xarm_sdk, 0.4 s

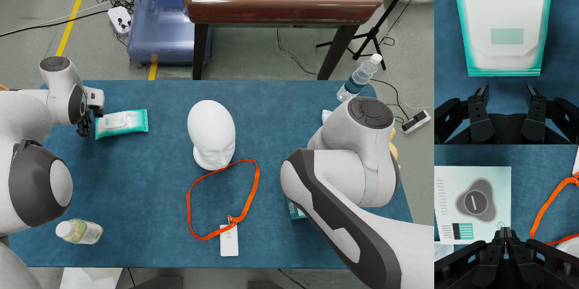R 428 -239 193, 0 0 -100, -18 98 0, 1. L 614 495 34, -7 19 -98, -97 -23 3, 50. Camera 214 -10 864, 39 2 -92, 5 -100 0
right.set_servo_cartesian([428.5, -239.4, 192.5, -179.9, -0.1, -169.7])
right.set_gripper_position(15)
left.set_servo_cartesian([613.6, 495.1, 33.9, 178.4, 11.9, -76.9])
left.set_gripper_position(500)

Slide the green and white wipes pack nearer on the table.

right.set_servo_cartesian([428.5, -239.4, 192.5, -179.9, 0.0, -169.7])
right.set_gripper_position(2)
left.set_servo_cartesian([628.4, 461.6, 29.5, 179.5, 11.8, -80.0])
left.set_gripper_position(496)
